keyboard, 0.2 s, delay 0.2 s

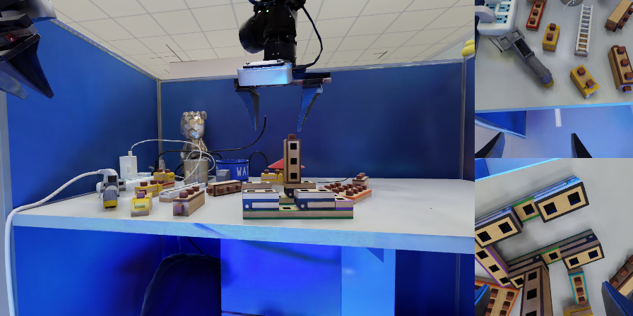R 74 -44 403, -3 99 11, -91 -7 40, 77. L -296 -88 319, 17 64 75, 97 0 -23, 45. Camera 124, 0 4 100, 100 1 0

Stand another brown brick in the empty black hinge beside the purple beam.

R> d10 r5 w6 i2 e8 j1 x5
